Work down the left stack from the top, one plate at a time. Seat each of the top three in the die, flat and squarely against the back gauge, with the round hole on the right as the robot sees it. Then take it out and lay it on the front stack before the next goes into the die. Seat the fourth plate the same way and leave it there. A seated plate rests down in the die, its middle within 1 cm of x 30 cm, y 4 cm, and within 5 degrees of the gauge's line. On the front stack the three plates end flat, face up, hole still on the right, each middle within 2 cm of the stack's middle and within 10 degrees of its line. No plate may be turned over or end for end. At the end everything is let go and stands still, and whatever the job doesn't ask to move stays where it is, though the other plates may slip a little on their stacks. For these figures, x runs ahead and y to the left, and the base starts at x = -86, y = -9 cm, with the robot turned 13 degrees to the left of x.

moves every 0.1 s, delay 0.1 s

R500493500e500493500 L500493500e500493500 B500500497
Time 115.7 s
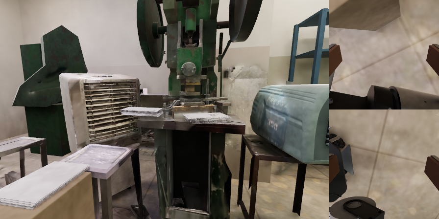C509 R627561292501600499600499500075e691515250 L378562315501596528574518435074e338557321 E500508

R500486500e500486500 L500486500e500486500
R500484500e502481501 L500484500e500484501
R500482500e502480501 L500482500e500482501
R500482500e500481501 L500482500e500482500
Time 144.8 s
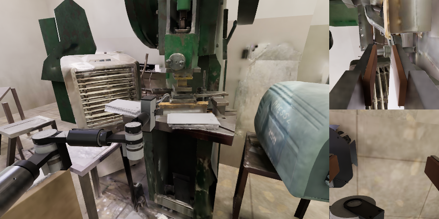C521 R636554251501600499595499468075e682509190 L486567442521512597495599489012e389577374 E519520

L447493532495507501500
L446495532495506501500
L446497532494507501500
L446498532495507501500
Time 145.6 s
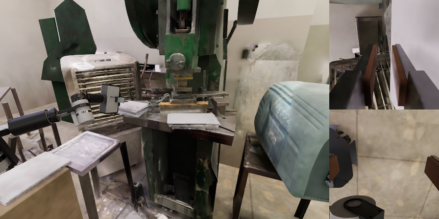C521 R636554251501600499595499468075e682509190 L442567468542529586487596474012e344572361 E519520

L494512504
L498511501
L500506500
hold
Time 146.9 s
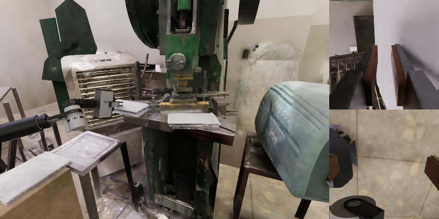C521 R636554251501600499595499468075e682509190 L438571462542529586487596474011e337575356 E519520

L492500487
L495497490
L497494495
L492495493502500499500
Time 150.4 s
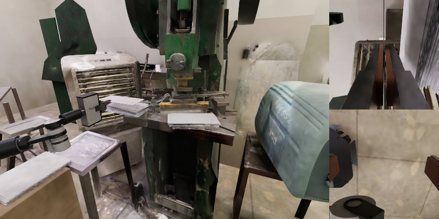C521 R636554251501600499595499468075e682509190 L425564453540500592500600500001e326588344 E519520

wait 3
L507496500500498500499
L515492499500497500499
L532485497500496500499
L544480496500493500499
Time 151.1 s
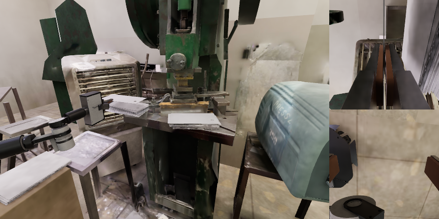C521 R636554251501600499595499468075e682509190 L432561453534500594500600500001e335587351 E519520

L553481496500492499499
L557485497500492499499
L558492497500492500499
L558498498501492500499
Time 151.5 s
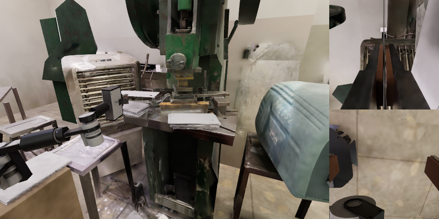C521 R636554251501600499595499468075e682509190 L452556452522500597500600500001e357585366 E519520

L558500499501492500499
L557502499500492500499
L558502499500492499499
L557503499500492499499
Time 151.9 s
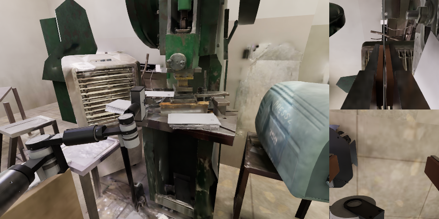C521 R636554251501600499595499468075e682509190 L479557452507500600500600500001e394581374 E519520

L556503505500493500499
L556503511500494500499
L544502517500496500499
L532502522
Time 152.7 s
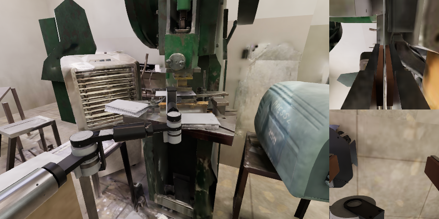C521 R636554251501600499595499468075e682509190 L506559465497500600500600500001e428576370 E519520

hold
hold
L500501504
L499502507
L499501506
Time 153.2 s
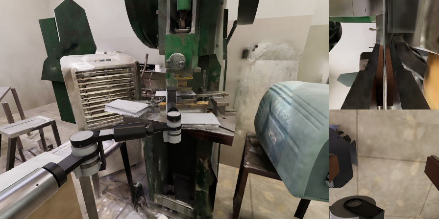C521 R636554251501600499595499468075e682509190 L506559466497500600500600500001e428576370 E519520

L500500504
L500500502500501500514
L499500501500501500511
hold
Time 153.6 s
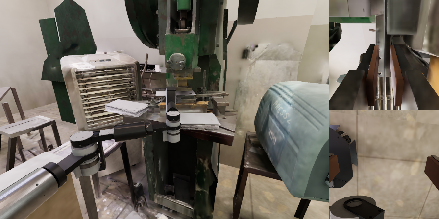C521 R636554251501600499595499468075e682509190 L506560467498500600500600500011e428576370 E519520

hold
hold
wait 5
L500500500500500500488
L500500500500500500488
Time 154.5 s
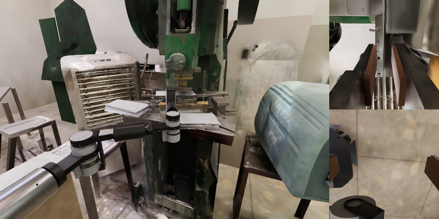C521 R636554251501600499595499468075e682509190 L506560467498500600500600500001e428576370 E519520

hold
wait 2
L501496492
L501493484
L503494472
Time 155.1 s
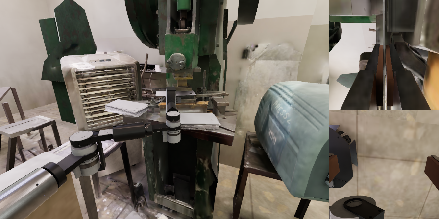C521 R636554251501600499595499468075e682509190 L506559464498500600500600500001e428577370 E519520

L505495462
L512497454
L517497447
L524498446
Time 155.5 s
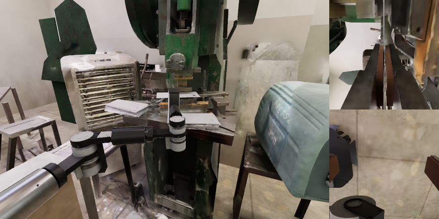C521 R636554251501600499595499468075e682509190 L509558446497500600500600500001e430577369 E519520

L529500447
L528511452501502500499
L526522458502502500499e521508489
L519534472502501501499e515513491
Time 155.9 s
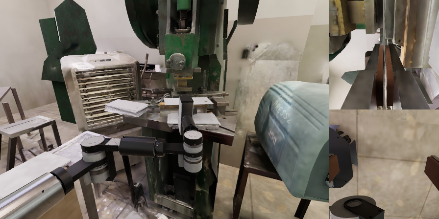C521 R636554251501600499595499468075e682509190 L522563422499499600500600501001e441581364 E519520

L513542484503501501499
L507535491
L504524495
L502511498
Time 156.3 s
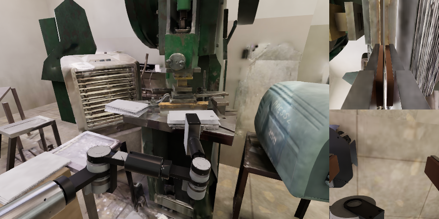C521 R636554251501600499595499468075e682509190 L525576418500496600500600504001e444587362 E519520

hold
hold
hold
L501504500501500500499
L501509500501501501499
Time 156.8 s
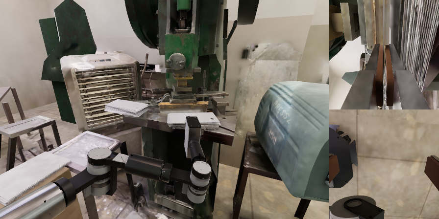C521 R636554251501600499595499468075e682509190 L526579417500496600500600504001e444588361 E519520

L500506499500501501514
L499501500500500500511
hold
hold
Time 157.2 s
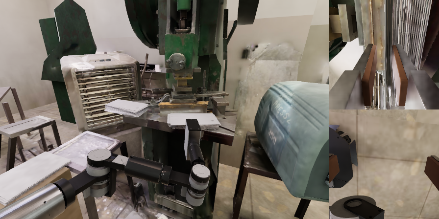C521 R636554251501600499595499468075e682509190 L526581417501495600499600505012e444590361 E519520

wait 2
L500500494
L500500489
L500499488
L500498489
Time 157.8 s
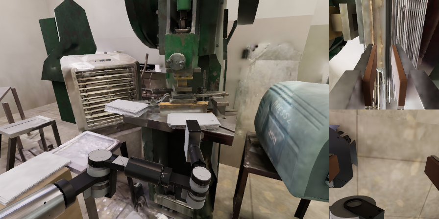C521 R636554251501600499595499468075e682509190 L525581414500495600499600505012e444590361 E519520

L501494495
L501489500
L500493507
L500498514
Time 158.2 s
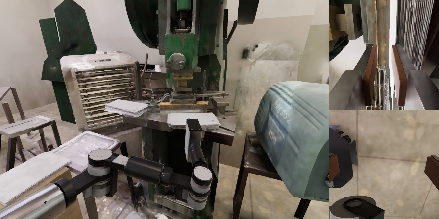C521 R636554251501600499595499468075e682509190 L526578413501495600499600505012e445588361 E519520

L500499516e496492504
L500499514e497491503
L500498507
L500499502
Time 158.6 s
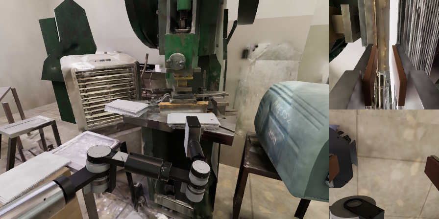C521 R636554251501600499595499468075e682509190 L526578419500495600499600505012e444586362 E519520

hold
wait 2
L500500496
L500501492
L498494492
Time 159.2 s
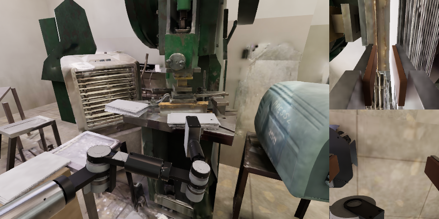C521 R636554251501600499595499468075e682509190 L526578418500495600499600505012e443586362 E519520

L496487494
L484488505498503501500
L473490514496505501500
L459490522495505501500
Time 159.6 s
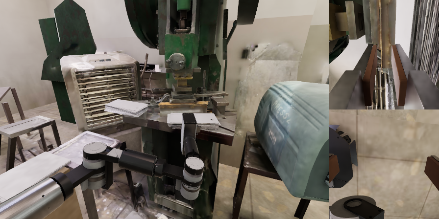C521 R636554251501600499595499468075e682509190 L519574419505499600498600502012e433584366 E519520

L450489527495506501500
L446489529494507501500
L446489529494507502500
L446489530494506501500
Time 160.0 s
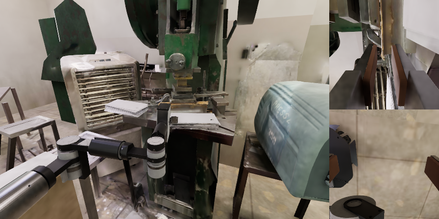C521 R636554251501600499595499468075e682509190 L500570429515507599496600494012e409582373 E519520

L446490531494506501500
L446491532494507502500e429490495
L446492533494507501500e431490490
L447494534495506501500
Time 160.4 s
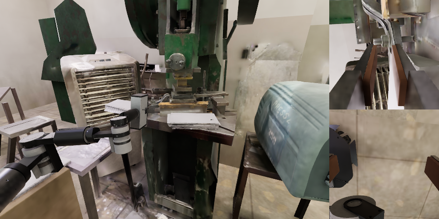C521 R636554251501600499595499468075e682509190 L475566445528518594492598483012e375579372 E519520

L448496535494506502500
L448498537494506501500
L449498538494506501500
L454501535494506502500
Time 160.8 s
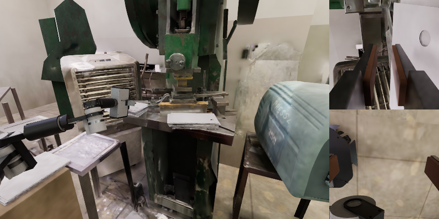C521 R636554251501600499595499468075e682509190 L453566461537528588487596475012e354576366 E519520

L458501533495505501500
L472507521497503500500
L486512510
L495514504
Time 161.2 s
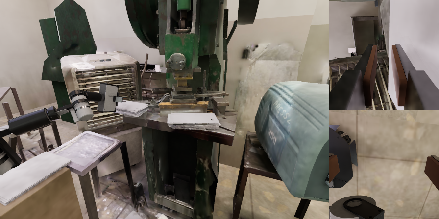C521 R636554251501600499595499468075e682509190 L442568470542532585486595472012e345574361 E519520

L499511501
L500505500
hold
hold
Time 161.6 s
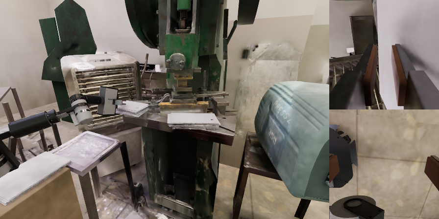C521 R636554251501600499595499468075e682509190 L441571471542532585485595472012e344576360 E519520

hold
L498501496
L496501493
L494501489
L493501486
L492501485
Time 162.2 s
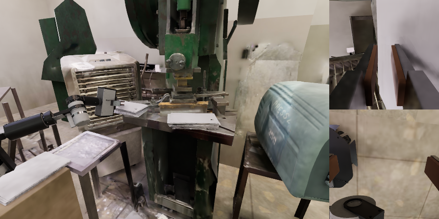C521 R636554251501600499595499468075e682509190 L439572466542532585485595472011e341577358 E519520

L492501485
L492501485
L492501484
L494497490
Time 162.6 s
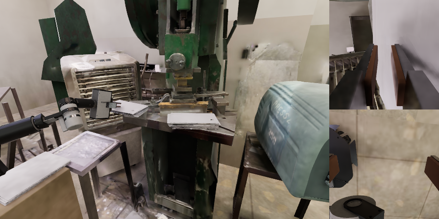C521 R636554251501600499595499468075e682509190 L435572459542532585485595472011e336578355 E519520

L497494495
L492496492502500499500
L486498489505500498500
L478501483508499496500
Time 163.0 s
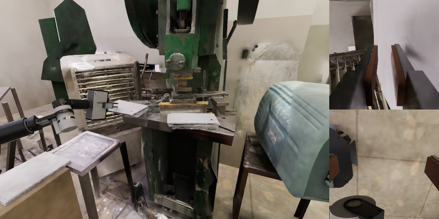C521 R636554251501600499595499468075e682509190 L432571456542529586487596474011e332579351 E519520

L472501478510498495500
L476505482510498496500
L483508487510499496500
L491511493509499496500
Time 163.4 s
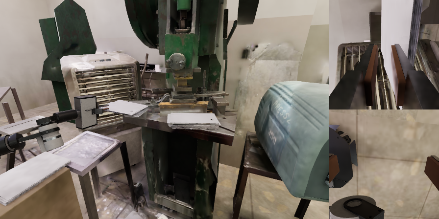C521 R636554251501600499595499468075e682509190 L423571448542512590495599489011e322587340 E519520

L497513498509499496500
L500512500508500497500
L500512500507500498500
L500506500504500499500
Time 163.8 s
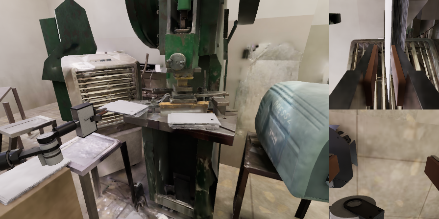C521 R636554251501600499595499468075e682509190 L421575447542497591501600504011e320597335 E519520

L500504500
hold
hold
hold
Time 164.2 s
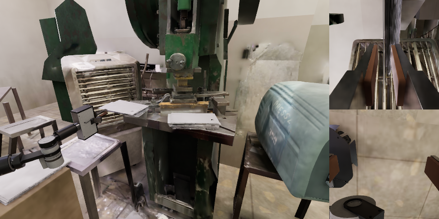C521 R636554251501600499595499468075e682509190 L421576447542495591501600505011e321600334 E519520

hold
L502499504
L505498507500499499500
L506498508
L507498508500499500500
L505498507
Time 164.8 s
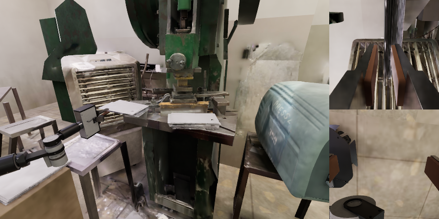C521 R636554251501600499595499468075e682509190 L423576450540495592502600505011e323601337 E519520

L503499505
L501500502500500500488
L500499500500500500488
hold
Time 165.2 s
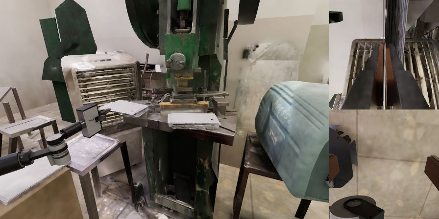C521 R636554251501600499595499468075e682509190 L424576451540495592502600505001e325600339 E519520

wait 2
L500488499498500501499
L499477498497500501499
L499471498498500501499
L499473498498500501499
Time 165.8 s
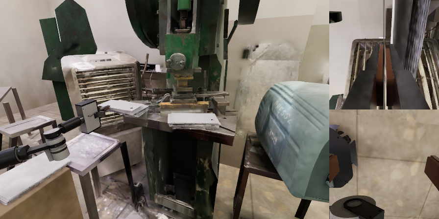C521 R636554251501600499595499468075e682509190 L424570451540498592501600502001e324596340 E519520

L499483498
L500495499
hold
hold
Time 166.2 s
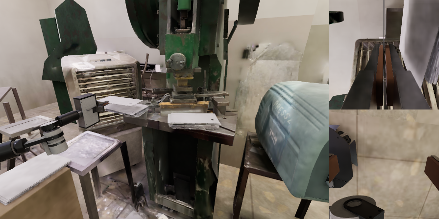C521 R636554251501600499595499468075e682509190 L423565450540499592500600500001e326591343 E519520

L507495502499499500499
L515492504499497500499
L532483506501495500499
L545478508501493500499
L553480505500492500499
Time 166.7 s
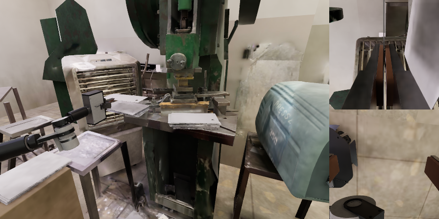C521 R636554251501600499595499468075e682509190 L433560453533500594500600500001e336591352 E519520

L557484503500492500499
L559490499501492499499
L559497496501492499499
L560501496500492500499
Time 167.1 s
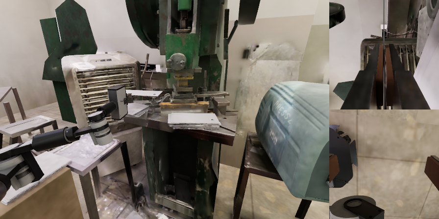C521 R636554251501600499595499468075e682509190 L460556454517500599500600500001e370587369 E519520

L559502495500491500499
L559502494500492500499
L559502495500492500499
L558502501500492500499
